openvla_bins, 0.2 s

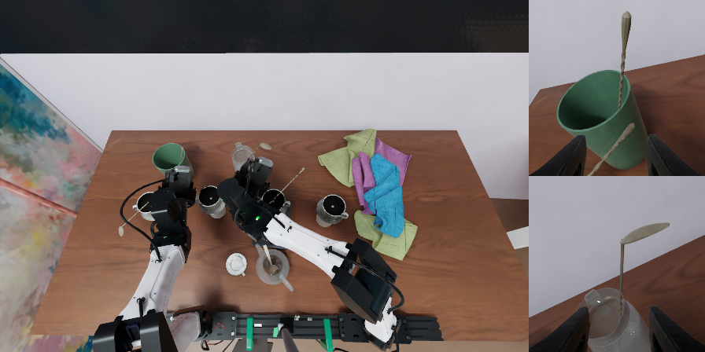R -33 -37 713, 11 -75 65, 90 35 25, 37. L -269 1 723, -21 -69 69, 93 7 36, 37. Camera 848, -1 -47 -88

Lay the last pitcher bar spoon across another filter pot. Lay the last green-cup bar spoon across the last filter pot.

128 128 128 128 127 128 102 128 127 128 128 128 129 101
